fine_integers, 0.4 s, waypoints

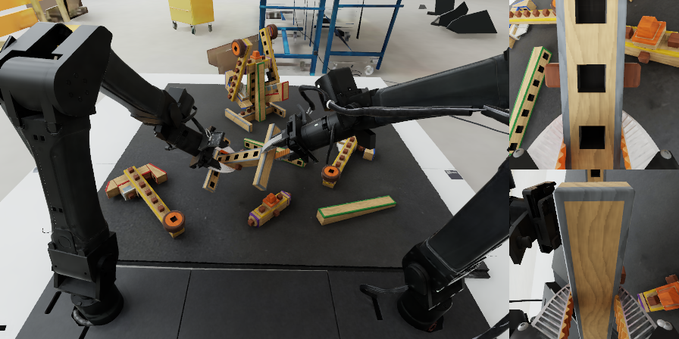R 285 -29 186, 21 79 -58, 21 -62 -76, 31. L 341 77 113, 7 -80 -59, -87 24 -43, 31. Camera -218 11 557, 77 0 -64, 1 -100 1
28487,-2945,18552,-22083,-1166,-3496,3096,34128,7656,11289,12980,-21277,11365,3126

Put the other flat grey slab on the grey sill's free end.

28222,-2687,18829,-21920,-1279,-3252,6370,34216,7760,11138,13042,-21361,11318,1936
